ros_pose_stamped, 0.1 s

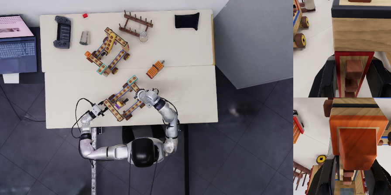R 335 12 186, 26 21 -94, -62 79 0, 31. L 289 217 141, 56 -78 -28, -81 -59 3, 31. Camera 240 -24 1505, 5 -1 -100, -9 -100 0
right_pose: {position: {x: 0.3353, y: 0.0119, z: 0.1863}, orientation: {x: -0.322, y: 0.932, z: 0.056, w: 0.158}}
right_gripper: {position: 0.0312}
left_pose: {position: {x: 0.2886, y: 0.2174, z: 0.1411}, orientation: {x: 0.716, y: -0.357, z: 0.529, w: 0.282}}
left_gripper: {position: 0.0312}

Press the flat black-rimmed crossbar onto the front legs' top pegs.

right_pose: {position: {x: 0.3469, y: 0.0217, z: 0.1961}, orientation: {x: -0.329, y: 0.926, z: 0.064, w: 0.175}}
right_gripper: {position: 0.0000}
left_pose: {position: {x: 0.2912, y: 0.2248, z: 0.1491}, orientation: {x: 0.716, y: -0.345, z: 0.545, w: 0.267}}
left_gripper: {position: 0.0000}
